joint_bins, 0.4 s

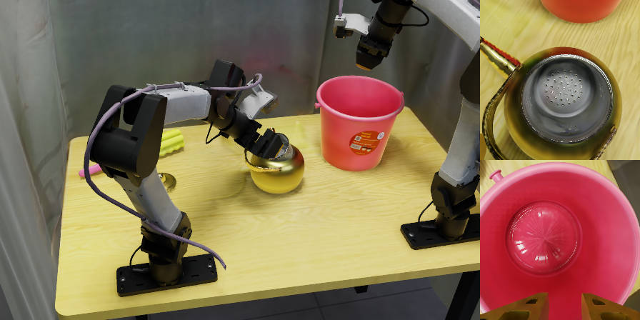R joints 22 89 105 -84 1 -38, 301 -193 280, 35 14 -93, 82 -52 23, 17. L joints -37 71 46 -24 21 17, 231 62 146, 28 -66 -70, -90 -44 5, 93. Camera -731 306 852, 78 -16 -61, -20 -98 0

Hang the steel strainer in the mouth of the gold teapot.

128 128 128 128 128 128 49 121 149 128 149 126 121 255
